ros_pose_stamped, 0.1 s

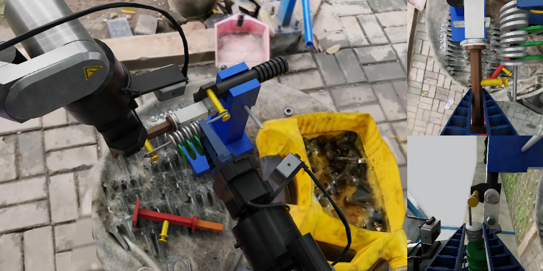R 468 -33 213, 85 51 11, 11 3 -99, 27. L 455 80 192, 15 -23 -96, -85 -53 -1, 16. Camera 94 1 849, 50 -5 -87, 3 -100 7
right_pose: {position: {x: 0.4678, y: -0.0329, z: 0.2127}, orientation: {x: -0.585, y: 0.319, z: -0.380, w: 0.641}}
right_gripper: {position: 0.0267}
left_pose: {position: {x: 0.4549, y: 0.0799, z: 0.1915}, orientation: {x: 0.865, y: -0.482, z: 0.124, w: 0.063}}
left_gripper: {position: 0.0158}

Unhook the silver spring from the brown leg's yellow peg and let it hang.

right_pose: {position: {x: 0.4649, y: -0.0356, z: 0.2130}, orientation: {x: -0.602, y: 0.289, z: -0.358, w: 0.653}}
right_gripper: {position: 0.0159}
left_pose: {position: {x: 0.4548, y: 0.0793, z: 0.1913}, orientation: {x: 0.864, y: -0.484, z: 0.125, w: 0.062}}
left_gripper: {position: 0.0000}
